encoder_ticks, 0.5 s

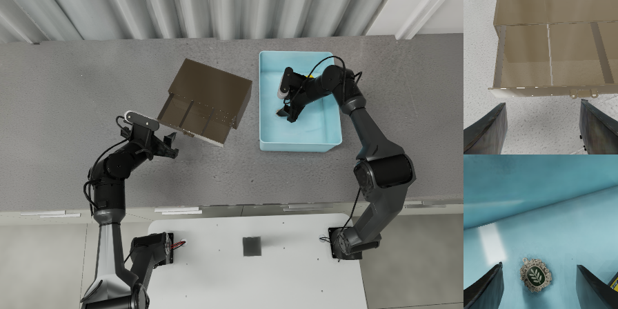R joints 10 112 -95 28 66 -67, 415 -117 60, 14 44 -88, 94 -34 -2, 57. L joints 7 60 -51 -35 48 50, 291 245 147, 67 -29 -68, -42 -91 -2, 56. Camera 4 56 824, 31 0 -95, -3 -100 -1
2157,3324,968,2371,2795,1290,57,2127,2734,1463,1649,2590,2614,56

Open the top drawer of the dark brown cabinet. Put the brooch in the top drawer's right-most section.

2159,3325,985,2375,2783,1279,58,2126,2744,1468,1643,2585,2608,56
